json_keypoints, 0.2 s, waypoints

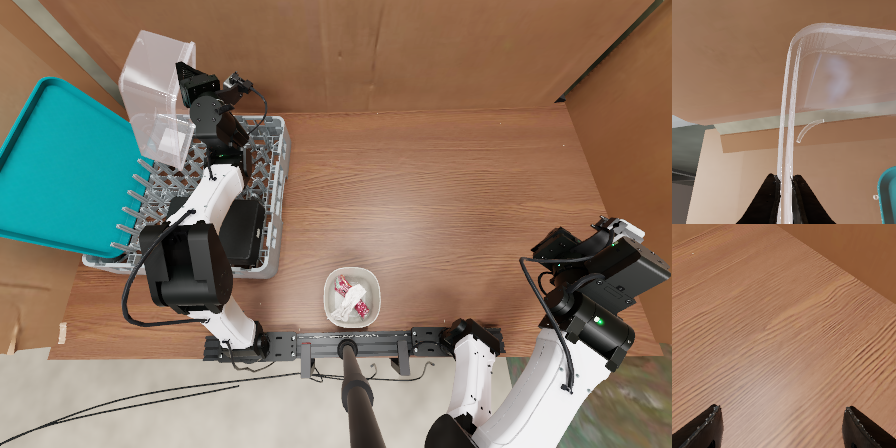R 200 -429 262, 61 -55 -58, -67 -74 1, 57. L 565 351 372, 78 58 23, 2 35 -94, 8. Camera 70 36 790, 33 0 -95, -2 -100 -1
{"right": {"points": [127.0, -363.6, 330.9, 225.4, -400.8, 261.5, 174.1, -458.0, 262.0]}, "left": {"points": [471.0, 281.6, 344.0, 565.1, 355.9, 358.7, 564.7, 346.1, 384.8]}}

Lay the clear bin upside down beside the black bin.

{"right": {"points": [127.0, -363.5, 330.8, 225.4, -400.6, 261.3, 174.0, -458.0, 261.9]}, "left": {"points": [471.6, 250.0, 321.0, 565.1, 328.4, 322.5, 565.4, 314.5, 365.2]}}
